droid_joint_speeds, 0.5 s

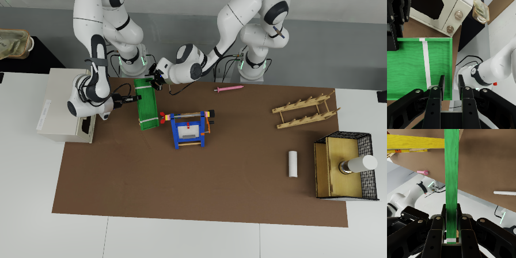R joints -17 -6 9 -127 36 84 -13, 371 -263 214, -42 64 -64, -21 -75 -63, 17. L joints -11 2 -51 -122 -62 143 57, 270 -217 231, -21 -74 -64, -88 -14 45, 25. Camera 875 42 1449, -27 -1 -96, -4 100 0

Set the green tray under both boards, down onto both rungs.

[0.00, 0.00, 0.00, 0.00, 0.00, 0.00, -0.01, 1.00, -0.02, 0.04, 0.00, 0.01, 0.02, 0.04, -0.01, 0.72]
